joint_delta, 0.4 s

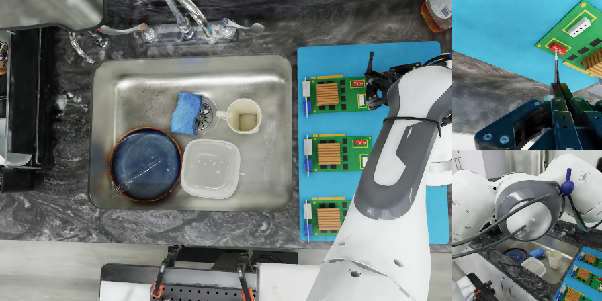R joints -46 45 8 -79 42 125 -103, 670 -395 84, 51 38 -77, -59 81 0, 4. Camera 444 -185 865, 8 13 -99, 2 -99 -13

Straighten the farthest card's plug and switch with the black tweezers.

R532468491472441520498496
